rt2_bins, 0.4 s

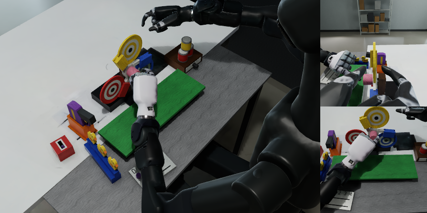R 614 -58 297, -4 98 -17, 100 4 -1, 25, tips 12 98 168, 13 142 185, -2 93 119, -22 96 123, -41 100 123. L 552 37 162, 74 -45 -49, 12 -64 76, 50, tips 30 97 166, 32 168 174, 30 105 106, 50 108 102, 68 113 99. Camera -67 579 1036, 43 -45 -78, -72 -70 0

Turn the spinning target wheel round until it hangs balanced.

0 128 128 128 128 128 128 167 128 128 128 128 128 128 128 128 128 128 128 128 128 128 128 142 128 128 126 127 127 107 128 128 128 128 128 128 128 128 128 128 128 128 128 128 128
